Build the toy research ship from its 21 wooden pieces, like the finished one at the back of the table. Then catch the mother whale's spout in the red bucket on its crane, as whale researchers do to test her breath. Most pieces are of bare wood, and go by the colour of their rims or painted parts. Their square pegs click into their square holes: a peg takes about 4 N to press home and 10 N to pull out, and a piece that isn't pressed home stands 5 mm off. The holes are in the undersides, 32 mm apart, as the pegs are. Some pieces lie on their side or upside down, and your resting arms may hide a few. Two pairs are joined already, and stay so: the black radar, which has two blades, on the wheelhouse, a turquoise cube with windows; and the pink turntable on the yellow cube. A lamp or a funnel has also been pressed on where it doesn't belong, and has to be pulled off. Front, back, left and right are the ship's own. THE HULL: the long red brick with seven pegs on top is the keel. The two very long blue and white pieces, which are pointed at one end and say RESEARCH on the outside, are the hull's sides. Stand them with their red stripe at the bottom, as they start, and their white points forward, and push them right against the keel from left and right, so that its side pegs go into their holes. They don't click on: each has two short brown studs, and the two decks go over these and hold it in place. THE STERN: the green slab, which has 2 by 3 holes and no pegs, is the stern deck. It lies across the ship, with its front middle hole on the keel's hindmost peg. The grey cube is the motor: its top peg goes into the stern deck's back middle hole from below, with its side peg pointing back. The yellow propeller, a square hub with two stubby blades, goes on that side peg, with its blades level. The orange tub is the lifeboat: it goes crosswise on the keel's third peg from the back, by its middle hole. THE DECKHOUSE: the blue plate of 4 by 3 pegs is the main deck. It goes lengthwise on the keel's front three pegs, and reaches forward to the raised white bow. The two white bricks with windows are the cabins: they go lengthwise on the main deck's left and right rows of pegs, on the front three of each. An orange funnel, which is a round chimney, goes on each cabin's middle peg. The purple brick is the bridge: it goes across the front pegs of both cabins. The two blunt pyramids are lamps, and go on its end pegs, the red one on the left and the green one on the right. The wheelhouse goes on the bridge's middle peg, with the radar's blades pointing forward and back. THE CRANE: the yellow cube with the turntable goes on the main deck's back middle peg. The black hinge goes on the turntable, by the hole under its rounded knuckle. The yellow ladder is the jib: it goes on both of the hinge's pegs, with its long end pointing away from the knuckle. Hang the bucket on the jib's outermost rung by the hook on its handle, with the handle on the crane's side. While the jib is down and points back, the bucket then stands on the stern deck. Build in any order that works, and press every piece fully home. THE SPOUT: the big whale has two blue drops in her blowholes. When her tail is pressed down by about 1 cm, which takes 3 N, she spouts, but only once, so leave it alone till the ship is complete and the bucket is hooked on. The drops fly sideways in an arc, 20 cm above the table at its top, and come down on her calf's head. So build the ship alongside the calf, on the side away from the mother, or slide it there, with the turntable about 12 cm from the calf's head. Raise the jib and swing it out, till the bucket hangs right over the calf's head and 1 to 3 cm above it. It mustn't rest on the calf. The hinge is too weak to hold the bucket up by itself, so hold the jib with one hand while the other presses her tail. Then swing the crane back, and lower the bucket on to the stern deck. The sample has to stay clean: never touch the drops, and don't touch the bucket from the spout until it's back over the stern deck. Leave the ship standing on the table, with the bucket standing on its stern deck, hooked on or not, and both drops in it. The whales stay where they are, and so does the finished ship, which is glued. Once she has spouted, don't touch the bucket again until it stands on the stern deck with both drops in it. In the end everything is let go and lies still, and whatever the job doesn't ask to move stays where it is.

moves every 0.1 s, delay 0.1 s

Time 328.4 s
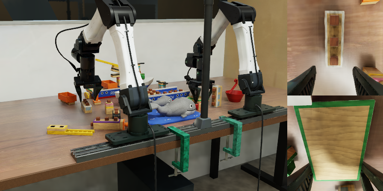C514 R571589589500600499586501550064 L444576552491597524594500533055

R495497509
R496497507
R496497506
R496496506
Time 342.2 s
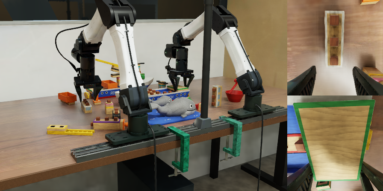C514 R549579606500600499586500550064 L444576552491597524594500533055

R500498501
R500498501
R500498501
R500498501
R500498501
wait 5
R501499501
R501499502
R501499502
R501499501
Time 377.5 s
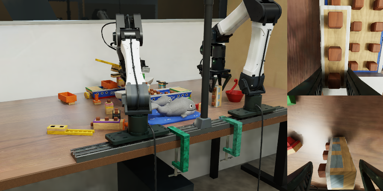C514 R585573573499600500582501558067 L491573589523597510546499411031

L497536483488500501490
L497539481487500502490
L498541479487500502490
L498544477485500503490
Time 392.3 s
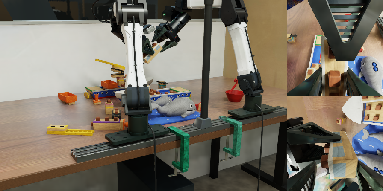C514 R517523575434566463560575527057 L511530575572558537547499412031

R515484517504499503500
R515484517504499503500
R516490517506500501500 L500504502499500502490
R518497518507502500500 L500508503497500504490
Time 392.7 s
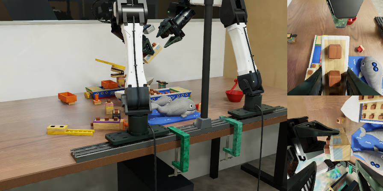C514 R523518578434565463560575527057 L511530575572558537547499412031

R525504520508505496500 L500518505494500508490
R534508521509508493500 L501526507492499512490
R543511520510510490500 L499532511491499514490
R547508518512511489500 L497537511489498515490
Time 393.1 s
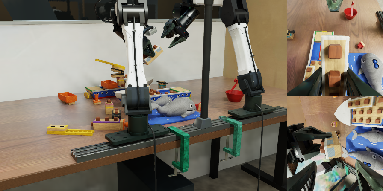C514 R531521584436570469566571524057 L512534575567566534546500411031

R546506518514511490500 L495537511489498515490
R547507516514511489500 L494535509490498516490
R549510514512511488500 L493533509491498516490
R551511514511511487500 L493533508491498516490
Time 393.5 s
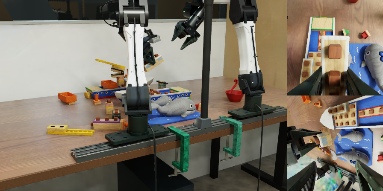C514 R542524587440578482574563523057 L512542576557577529546499411031

R552512513511511486500 L493534507490498516490
R552512511511511486500 L492534506490498517490
R552512509511511486500 L492533506490498517490
R552512507511511485500 L491531506491498517490
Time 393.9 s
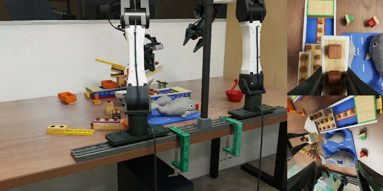C514 R558528590450586495585551516057 L511550577543588521546499411031

R553512505510512485500 L490531506492498517490
R554513503510512484500 L490531505492498517490
R554513501509512484500 L490530504493498515490
R554513499508512484500 L490529504493498512490
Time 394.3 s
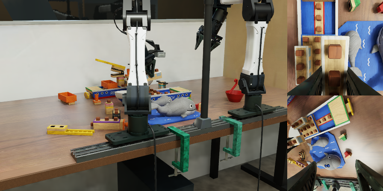C514 R570532590460591505591540509057 L510556577531594517545501411031

R553513498507512484500 L489529504494498511490
R553514496507512483500 L489530504495498508490
R552514493507512483500 L490530504496498506490
R549512493506511484500 L491530501496499504490
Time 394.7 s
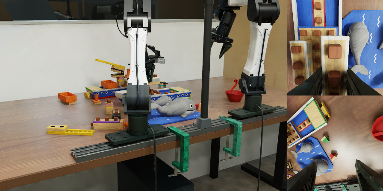C514 R584537588473595513596527499057 L508561578523596515545503411031

R536507496505508488500 L493529497495499503490
R531506496504506489500 L494525496494499502490
R529507495504506490500 L495521497494499502490
R530507495503506490500 L495519497495499502490
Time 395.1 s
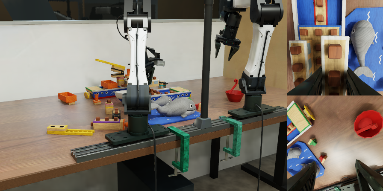C514 R593539586483597517598519491057 L507564579522596516545504411031

R527505496504505490500 L495519498495499502490
R523504497503504491500 L495518497495499502490
R521504496503504492500 L496516497495499501490
R520503496503504493500 L497510498497499501490
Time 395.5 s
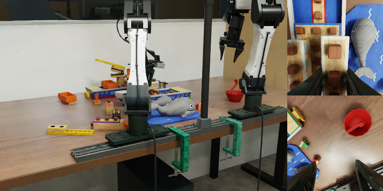C514 R598541584489598518598513487057 L507567578521597513545502411031

R519503496503504493500 L499504499
R518502497503504493500
R518503497503504493500
R517502498502503494500
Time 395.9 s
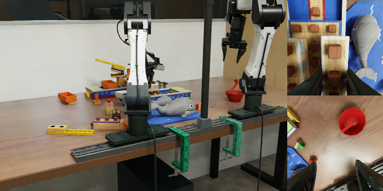C514 R601542583493598519598510485057 L506569578520597511545501411031

R514501499502503495500
R512501500502502495500
R510501499502501496500
R510501499502501496500
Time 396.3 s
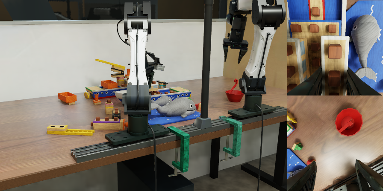C514 R602542583495598520598509483057 L506569578520597511545501411031

R510500499502501496500
R508500500502501497500
R505500500
R503500500
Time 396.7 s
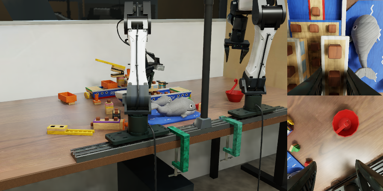C514 R605542583498598521598506482057 L506569578520597511545501411031

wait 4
L499501500
L497502500
L496503501
L495504501
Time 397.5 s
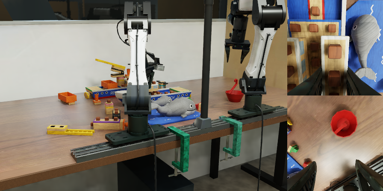C514 R605542583498598521598506482057 L506569578520597511545501411031

L495504502502500500490
L494504502
L495501502
L496498503
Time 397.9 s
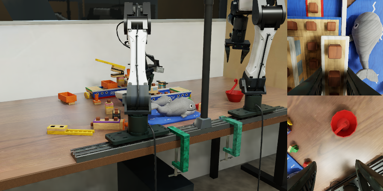C514 R605542583498598521598506482057 L506571578521597511546500411031

L496498502
L496498502
L496498502
L496498502
L497498501
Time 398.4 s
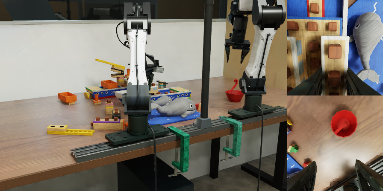C514 R605542583498598521598506482057 L506571578521597511546501411031

L497498501
L497498500
L498498500
L498497500
L498495500
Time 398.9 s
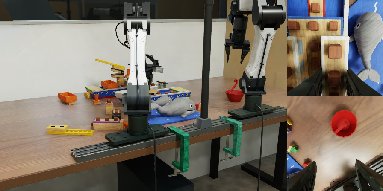C514 R605542583498598521598506482057 L505571578521597512546501411031

L498496500
L497495501502500501490
L498495501
L499495501
L499493501
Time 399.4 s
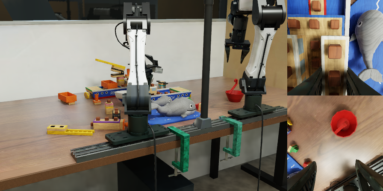C514 R605542583498598521598506482057 L505572578521597512546502411031

L498493501
L498493501
L499493501
L499493501
L499494501
L499493501
L499494501
L499494502
L499495501
L501498501
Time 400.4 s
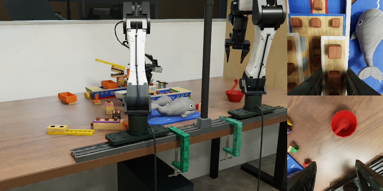C514 R605542583498598521598506482057 L503570578519597513546503411031

L504499501
L505499501
L505499501
L505499501
L504499501
L504499501
L503499501
L503499501
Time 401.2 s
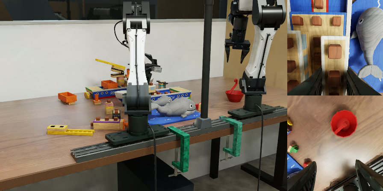C514 R605542583498598521598506482057 L503570578519597513546503411031

L502499501
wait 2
L501500501501500500490
L503500501
L504500501
L505501501
L505501501
L505501501501500500490
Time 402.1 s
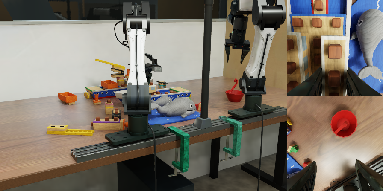C514 R605542583498598521598506482057 L504570578520597514546503411031

L504501500
L504501499
L503502498
L503502498
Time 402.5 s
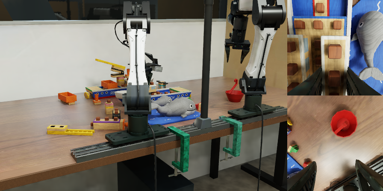C514 R605542583498598521598506482057 L504570579520597515546504411031

L503503497
L501504496
L500503497
L500502498
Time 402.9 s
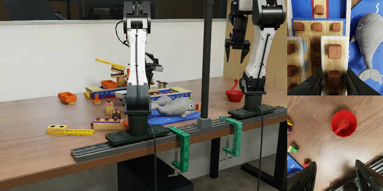C514 R605542583498598521598506482057 L505570579520597515546504411031

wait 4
L500501500
L500502500
L500502500
L500502500
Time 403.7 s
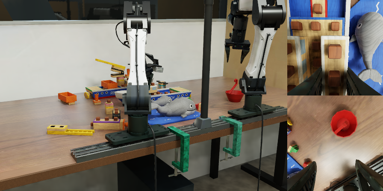C514 R605542583498598521598506482057 L505571578520597515546504411031

L499503500
L499503500
L499504500
L499504500499500499490
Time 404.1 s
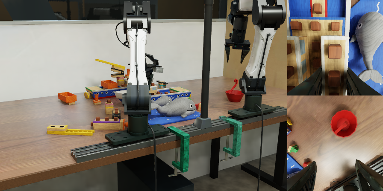C514 R605542583498598521598506482057 L505571579520597515546504411031

L499505499498500498490
L499506499498500498490
L499507500498500498490
L498508500
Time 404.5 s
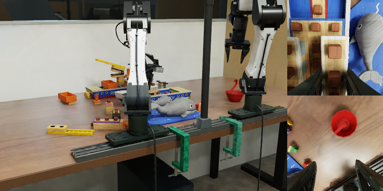C514 R605542583498598521598506482057 L506571579521597515546504411031

L498509500
L498510500
L497510499
L497510499
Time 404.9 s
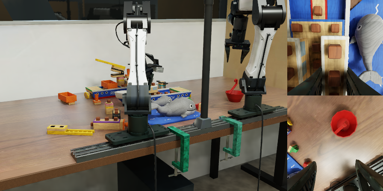C514 R605542583498598521598506482057 L506571579522596515546504411031

L497510499
L497510499
L497510499
L498510498
L499510498
L498510499
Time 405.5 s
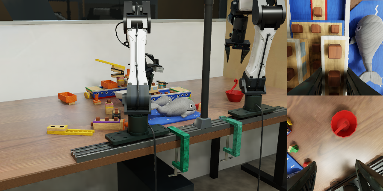C514 R605542583498598521598506482057 L506571579522596515546504411031

L498509499
L499504500499500500490
L500498500501500500490
L499498500
L498499500
L498499499
L497499499
L497499499
L498499499
L498499499
L497499499
L498499499
L497499499
L497499499
L497499499
L497499499
L498499499
L497497499
L497496499
L497495499
L496495499
L496495498
L495495498
L495495498
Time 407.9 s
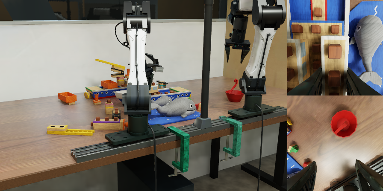C514 R605542583498598521598506482057 L506571579523596516546503411031

L495495498
L495495498
L495495498
L495495498
L496495499
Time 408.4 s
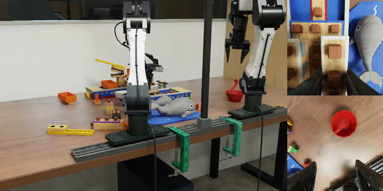C514 R605542583498598521598506482057 L506571579524596516545503411031

L497496499
L498495500
L499495500
L500495502
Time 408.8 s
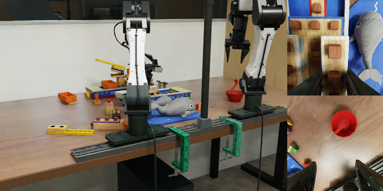C514 R605542583498598521598506482057 L505571578523596515546503411031

L501495502
L501495502
L501495502
L501495502
L501497502
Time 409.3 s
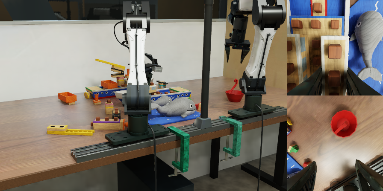C514 R605542583498598521598506482057 L504570578522596516546504411031

L502499501
L502499501
hold
L502499501
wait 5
L501500501
L502500502
L502500502
L502500503
L501501503
L501502503
L501502503
L501502502
L501502502
L501502502
L501502502
L501502502
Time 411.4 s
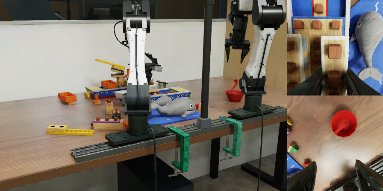C514 R605542583498598521598506482057 L504570578522596516546504411031

L501502501
L501502501
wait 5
L500502500
L500502500
L500503500
L500503499
L500503499
L500503499
L500502499
hold
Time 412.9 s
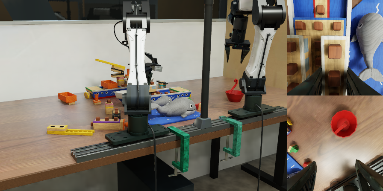C514 R605542583498598521598506482057 L505570579522596516546505411031

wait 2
L500500499499501500490
L501500498
L501501498
L501501498
L501501498
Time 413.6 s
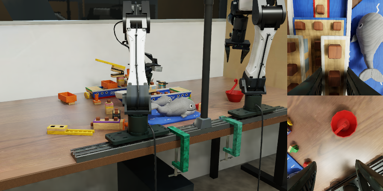C514 R605542583498598521598506482057 L505570579522596516546504411031

L501502498
L501502498
L501502498
L501502498
L501502498
L500502498
L500502498
L500502498
L500502498
L500502498
L500501498
L500501498
L500501498
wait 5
L500501500499500500490
hold
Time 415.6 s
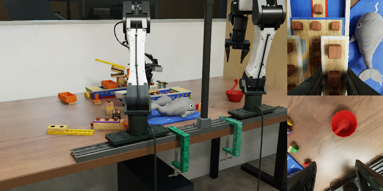C514 R605542583498598521598506482057 L505571578522596515545503411031

L500502501
L500501502
L500502502
L500502502
L500503502499500500490
L499504502
L500505502
L500506502
L500507502
L500508502498500500490
L500508502
L500500500500500500490
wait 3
L499501501
L499501501
L498501503
L498500505501500501490
L498499507
L497498509502500501490
L497498510
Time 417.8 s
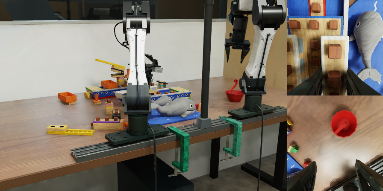C514 R605542583498598521598506482057 L505571578522596514545502411031

L497498509503499501490
L497497509503499501490
L498496508
L498498505502499500490
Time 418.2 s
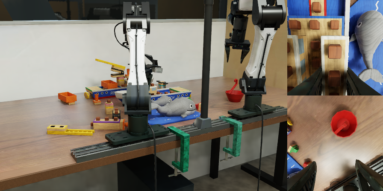C514 R605542583498598521598506482057 L505572578522597514545502411031

L498500503500500500490
L498500502
L499502501499500500490
L499502498498500500490
L499502498
L499502498
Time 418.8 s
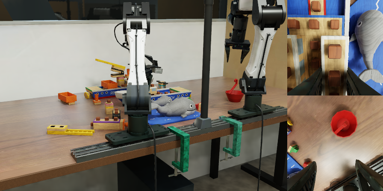C514 R605542583498598521598506482057 L505572578522597513545502411031

L499501498
L499502498
L499502497
L499501497
L499502497
L499501498
L499501498
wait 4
L500501500
hold
L500502500501500501490
L500503500
L500506497
L499509494497500501490
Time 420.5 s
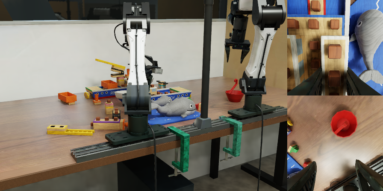C514 R605542583498598521598506482057 L505573578522596514545502411031

L499512492496500501490
L499515493495500502490
L498518491494500502490
L498521489493500502490
L498524487492500502490
L497527485491500502490
L497530483490500503490
L497533481488500503490
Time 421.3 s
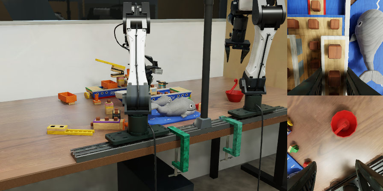C514 R605542583498598521598506482057 L505573578522596514545503411031

L497535479487500503490
L496538477486500503490
L496541475485500504490
L496544474484500504490
L495545473483500504490
L495548471482500504490
L495550469481500504490
